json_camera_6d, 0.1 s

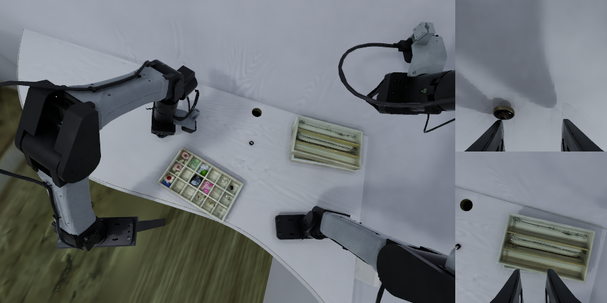R 312 -113 430, -5 -19 98, 100 2 6, 20. L -217 -74 680, -36 35 87, 8 93 -35, 42. Camera 668, 7 -29 -95
{"right": {"position": [0.312, -0.113, 0.430], "rotation": [0.035, -0.982, -0.188, 0.998, 0.025, 0.055], "gripper": 0.020}, "left": {"position": [-0.217, -0.074, 0.680], "rotation": [0.931, 0.059, 0.359, 0.075, 0.935, -0.347], "gripper": 0.042}}

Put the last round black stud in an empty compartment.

{"right": {"position": [0.312, -0.113, 0.430], "rotation": [0.035, -0.982, -0.188, 0.998, 0.026, 0.054], "gripper": 0.019}, "left": {"position": [-0.199, -0.087, 0.678], "rotation": [0.988, 0.002, 0.152, 0.045, 0.951, -0.305], "gripper": 0.048}}
